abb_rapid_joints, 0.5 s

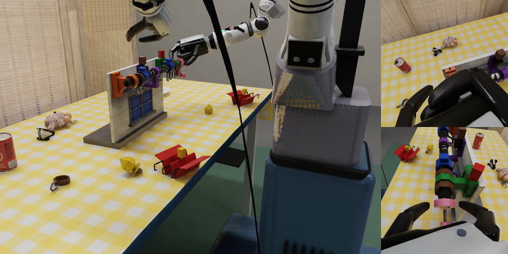R joints 47 -65 0 -106 124 -59 206, 429 -164 196, 5 86 -51, 100 0 9, 46, tips -7 67 134, -6 133 142, -14 89 85, -32 88 81, -51 93 79. L joints -75 -43 30 -93 -61 -80 -131, 394 170 305, 76 -7 -65, -22 -96 -16, 32, tips 13 68 134, 15 122 140, 20 86 84, 37 87 77, 55 94 72. Camera -49 878 391, 36 -86 -35, -92 -39 0
T_ROB_R: MoveAbsJ [46.8,-65.0,0.3,-106.2,124.0,-59.2,205.8], vmax, fine, tool0;
T_ROB_R: g_MoveTo 45.9;
T_ROB_R: Set_thumb [-7.1,67.0,134.5];
T_ROB_R: Set_index [-5.8,133.0,141.7];
T_ROB_R: Set_middle [-13.9,88.6,85.5];
T_ROB_R: Set_ring [-31.9,88.0,81.1];
T_ROB_R: Set_little [-51.1,93.5,78.8];
T_ROB_L: MoveAbsJ [-74.7,-43.2,29.8,-93.1,-61.5,-79.9,-131.2], vmax, fine, tool0;
T_ROB_L: g_MoveTo 31.8;
T_ROB_L: Set_thumb [13.3,68.0,134.1];
T_ROB_L: Set_index [15.5,122.3,140.4];
T_ROB_L: Set_middle [20.2,86.1,83.8];
T_ROB_L: Set_ring [37.4,87.4,77.3];
T_ROB_L: Set_little [55.5,94.1,72.5];

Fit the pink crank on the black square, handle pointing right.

T_ROB_R: MoveAbsJ [47.5,-66.4,0.6,-106.7,126.2,-60.0,203.8], vmax, fine, tool0;
T_ROB_R: g_MoveTo 0.0;
T_ROB_R: Set_thumb [-7.4,73.4,133.4];
T_ROB_R: Set_index [-5.6,126.4,140.1];
T_ROB_R: Set_middle [-13.9,88.6,85.4];
T_ROB_R: Set_little [-51.1,93.5,78.7];
T_ROB_L: g_MoveTo 35.9;
T_ROB_L: Set_thumb [13.3,68.7,134.0];
T_ROB_L: Set_index [15.5,121.9,140.2];
